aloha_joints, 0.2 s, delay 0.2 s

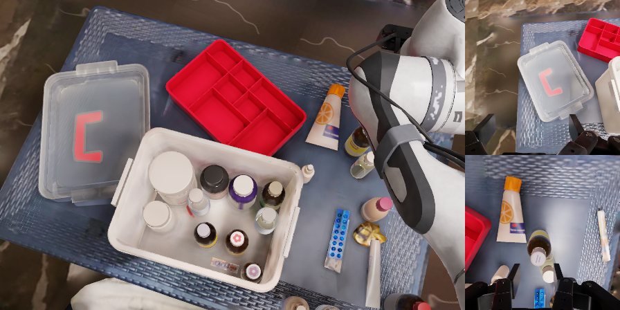R joints -7 33 18 -83 -10 114 6, 701 -266 202, -1 0 -100, 9 -100 0, 44. L joints 4 -65 6 -161 2 126 9, 351 401 397, 50 -1 -86, -3 -100 -1, 88. Camera 297 -89 999, 29 9 -95, 31 -95 0
[0.070, -1.132, 0.112, -2.812, 0.032, 2.201, 0.151, 1.00, -0.125, 0.579, 0.315, -1.452, -0.180, 1.992, 0.113, 0.49]

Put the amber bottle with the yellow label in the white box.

[0.070, -1.132, 0.112, -2.812, 0.032, 2.201, 0.151, 1.00, -0.124, 0.598, 0.307, -1.488, -0.185, 2.046, 0.116, 0.50]
